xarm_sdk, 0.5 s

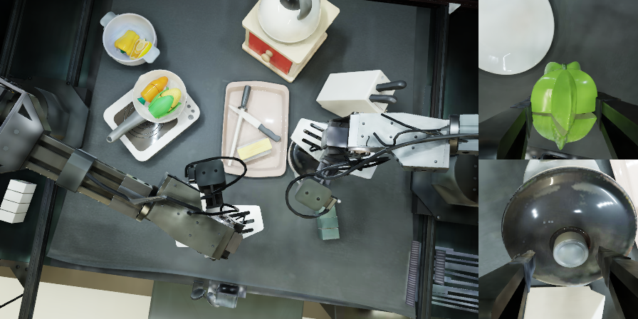R 4 -152 92, 1 -3 -100, 37 93 -2, 45. L -168 35 77, 2 4 -100, 32 -95 -3, 39. Camera -109 7 709, 12 1 -99, 13 -99 0
right.set_servo_cartesian([4.2, -152.0, 91.5, -178.7, 0.9, 158.4])
right.set_gripper_position(656)
left.set_servo_cartesian([-167.8, 34.9, 76.6, -178.2, -1.6, 18.4])
left.set_gripper_position(567)

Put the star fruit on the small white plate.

right.set_servo_cartesian([2.9, -228.9, 179.8, -180.0, 0.3, 158.4])
right.set_gripper_position(847)
left.set_servo_cartesian([-137.5, 106.2, 41.1, -179.1, -0.7, 16.5])
left.set_gripper_position(473)
